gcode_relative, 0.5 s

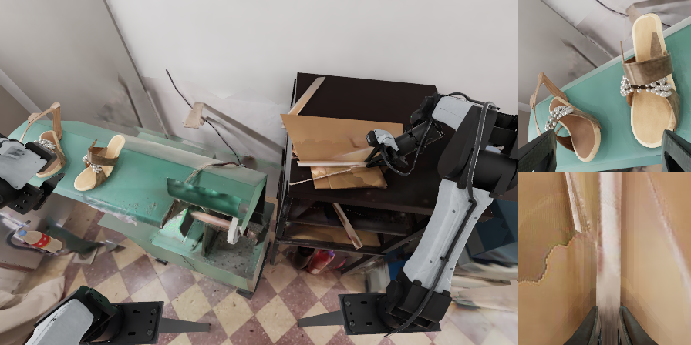R 404 -378 336, 0 60 -80, 100 0 0, 14. L 272 427 527, 86 -1 -51, -36 -71 -60, 68. Camera -22 -4 934, 55 -3 -83, -4 -100 2

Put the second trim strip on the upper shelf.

T1 G91 G1 X0.4 Y0.2 Z0.1 A0.0 B0.0 C0.0 S0.0
T2 G91 G1 X0.0 Y0.0 Z0.0 A0.0 B0.0 C0.0 S68.4
